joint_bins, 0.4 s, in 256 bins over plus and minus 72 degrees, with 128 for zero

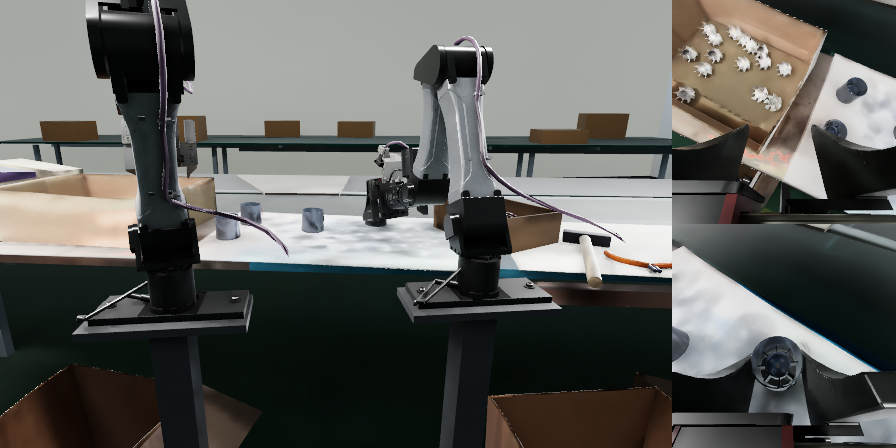R joints 2 115 35 63 -21 -6, 445 -155 26, 88 40 -26, 41 -91 -1, 54. L joints 18 61 37 -3 6 3, 329 320 160, 88 17 -45, 20 -98 0, 83. Camera -565 52 286, 96 -10 -27, -11 -99 0

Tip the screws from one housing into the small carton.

128 128 128 128 129 128 248 128 128 128 128 128 128 245
